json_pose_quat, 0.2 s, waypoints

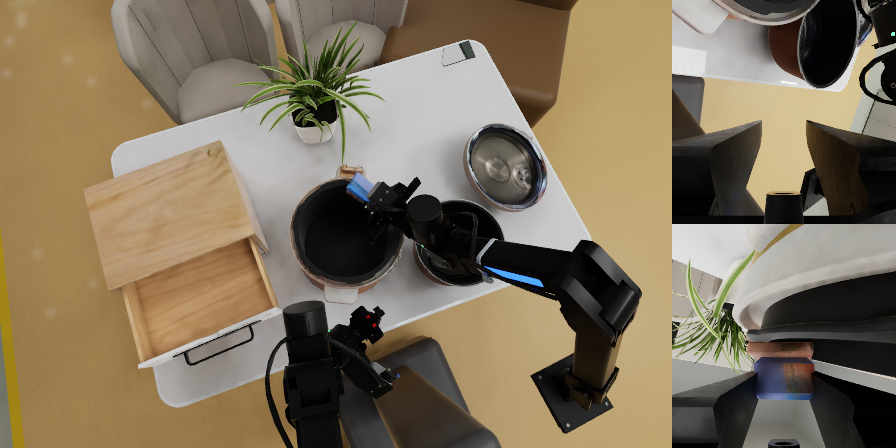R 527 -43 242, 84 32 -44, -44 87 -21, 35. L 269 84 337, 11 -66 -75, 19 -72 66, 33. Camera 271 151 1064, 26 -11 -96, -39 -92 0
{"right": {"position": [0.527, -0.043, 0.242], "rotation": [0.527, -0.251, 0.811, 0.034], "gripper": 0.035}, "left": {"position": [0.269, 0.084, 0.337], "rotation": [0.357, 0.927, 0.111, 0.016], "gripper": 0.033}}

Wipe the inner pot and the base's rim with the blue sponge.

{"right": {"position": [0.482, -0.075, 0.232], "rotation": [0.470, -0.217, 0.852, 0.070], "gripper": 0.000}, "left": {"gripper": 0.034}}
